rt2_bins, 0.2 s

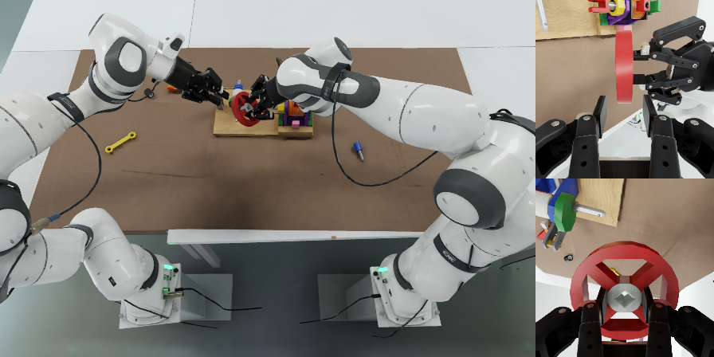R 438 79 225, 5 71 -70, -97 -12 -19, 38. L 427 152 287, -4 -71 -71, -5 -70 71, 39. Camera -179 1 1049, 42 2 -91, 0 -100 -2

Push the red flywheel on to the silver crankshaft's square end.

0 129 128 128 128 127 128 254 128 121 122 128 128 128 144
